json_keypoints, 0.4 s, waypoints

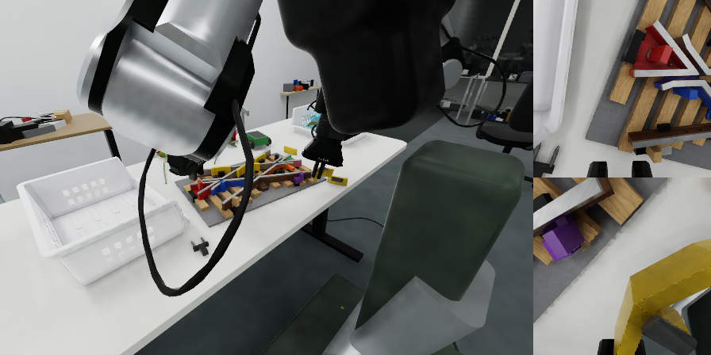R 81 -82 85, 10 22 -97, -81 -55 -21, 9. L 237 237 151, 22 -18 -96, 22 -95 23, 18. Camera -295 509 447, 62 -62 -48, -70 -71 0
{"right": {"points": [69.5, -108.8, 201.0, 93.0, -74.5, 87.5, 69.5, -90.3, 81.5]}, "left": {"points": [210.3, 257.8, 266.5, 241.2, 218.9, 155.7, 233.0, 254.6, 147.2]}}

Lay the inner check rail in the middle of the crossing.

{"right": {"points": [103.1, -129.3, 231.9, 132.3, -53.0, 143.4, 120.3, -64.3, 132.0]}, "left": {"points": [222.2, 256.5, 264.9, 247.0, 173.9, 179.4, 239.1, 202.6, 157.4]}}
